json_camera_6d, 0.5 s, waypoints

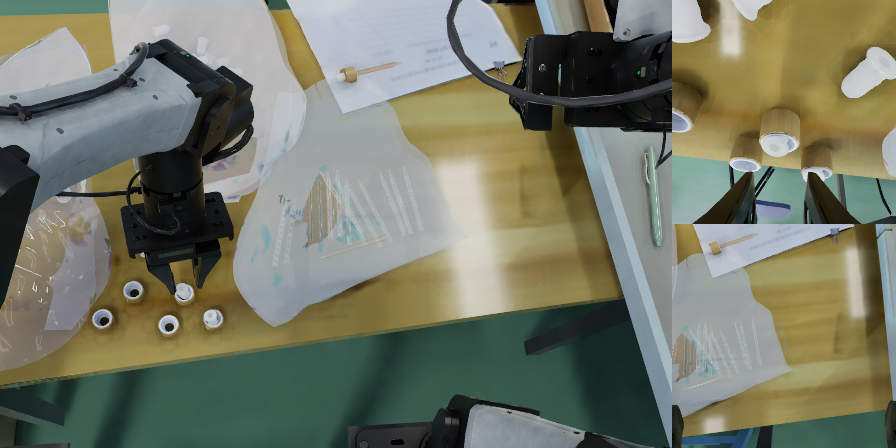R 201 -109 525, -17 -10 98, 99 -1 17, 98. L -166 60 678, -8 74 66, 93 -18 32, 26. Camera 719, 17 -37 -91
{"right": {"position": [0.201, -0.109, 0.525], "rotation": [0.007, -0.995, -0.097, 0.986, -0.010, 0.169], "gripper": 0.098}, "left": {"position": [-0.166, 0.060, 0.678], "rotation": [-0.352, -0.645, 0.678, 0.932, -0.176, 0.316], "gripper": 0.026}}

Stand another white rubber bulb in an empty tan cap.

{"right": {"position": [0.201, -0.109, 0.525], "rotation": [0.006, -0.995, -0.097, 0.986, -0.010, 0.169], "gripper": 0.098}, "left": {"position": [-0.148, 0.023, 0.668], "rotation": [-0.088, -0.814, 0.574, 0.984, 0.018, 0.177], "gripper": 0.033}}
